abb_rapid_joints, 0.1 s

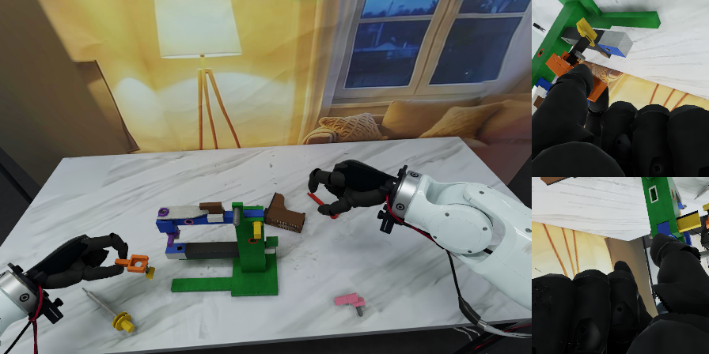R joints -71 -32 57 -107 -22 -21 5, 454 -116 273, -9 83 -55, -92 -29 -28, 31, tips 12 -124 204, 25 -151 201, -1 -111 118, 8 -116 107, 22 -114 97. L joints -64 44 78 -97 20 -36 -7, 386 282 178, 0 -92 -39, 100 1 -2, 8, tips -3 148 192, 2 152 183, -10 125 107, -2 127 93, 8 125 80. Camera 77 -4 704, 72 -1 -70, -4 -100 -2
T_ROB_R: MoveAbsJ [-70.6,-31.7,57.2,-106.7,-22.0,-20.8,5.5], vmax, fine, tool0;
T_ROB_R: g_MoveTo 31.1;
T_ROB_R: Set_thumb [11.5,-123.9,204.2];
T_ROB_R: Set_index [24.7,-151.2,200.8];
T_ROB_R: Set_middle [-0.9,-111.5,118.3];
T_ROB_R: Set_ring [7.6,-115.8,107.2];
T_ROB_R: Set_little [22.1,-113.6,96.5];
T_ROB_L: MoveAbsJ [-63.7,43.7,77.9,-96.7,19.8,-35.5,-6.8], vmax, fine, tool0;
T_ROB_L: g_MoveTo 7.6;
T_ROB_L: Set_thumb [-3.5,148.2,191.9];
T_ROB_L: Set_index [1.6,151.9,182.7];
T_ROB_L: Set_middle [-10.5,125.1,107.2];
T_ROB_L: Set_ring [-1.6,126.9,92.6];
T_ROB_L: Set_little [8.3,124.8,80.4];

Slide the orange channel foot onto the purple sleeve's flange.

T_ROB_R: g_MoveTo 32.9;
T_ROB_R: Set_thumb [12.0,-124.3,204.0];
T_ROB_R: Set_index [24.9,-150.6,200.5];
T_ROB_L: MoveAbsJ [-71.1,42.8,82.8,-90.7,13.5,-34.7,-9.0], vmax, fine, tool0;
T_ROB_L: g_MoveTo 0.0;
T_ROB_L: Set_thumb [-3.9,148.0,192.1];
T_ROB_L: Set_index [1.3,152.5,183.2];
T_ROB_L: Set_little [8.3,124.8,80.3];
